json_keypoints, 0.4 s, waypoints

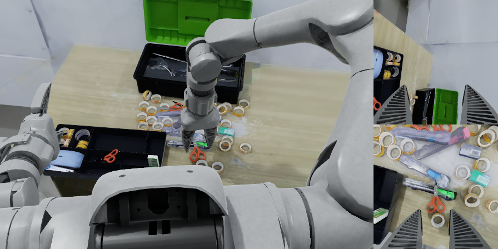R 469 -95 61, 2 1 -100, 11 -99 -1, 58. L 440 266 277, 93 3 -36, 36 2 93, 119. Camera -169 -13 903, 65 -5 -76, -8 -100 0
{"right": {"points": [466.4, -95.9, 180.7, 464.6, -55.9, 61.0, 473.0, -133.9, 60.4]}, "left": {"points": [328.3, 262.5, 319.9, 465.1, 267.6, 342.2, 415.7, 264.7, 212.4]}}

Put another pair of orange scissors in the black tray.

{"right": {"points": [469.9, -97.0, 137.6, 466.0, -56.5, 18.0, 474.6, -134.7, 17.1]}}
